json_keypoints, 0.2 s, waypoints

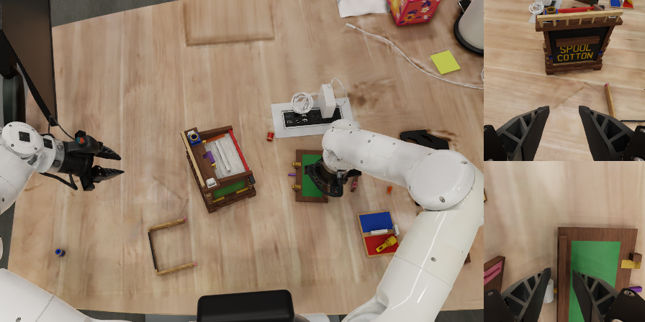R 441 -255 31, 1 -1 -100, 13 99 -1, 25. L 458 290 191, 13 -63 -76, -98 -20 0, 34. Camera 16 -1 1169, 40 -2 -91, -7 -100 -1
{"right": {"points": [440.8, -253.0, 150.6, 438.6, -276.8, 30.9, 444.3, -232.6, 30.3]}, "left": {"points": [441.7, 365.3, 282.7, 431.6, 284.1, 190.9, 484.1, 295.1, 191.1]}}

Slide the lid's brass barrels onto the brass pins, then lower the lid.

{"right": {"points": [440.9, -252.7, 142.2, 438.6, -276.1, 22.6, 444.2, -232.7, 22.0]}, "left": {"points": [441.8, 365.1, 282.7, 431.1, 283.9, 190.9, 484.4, 295.0, 191.0]}}
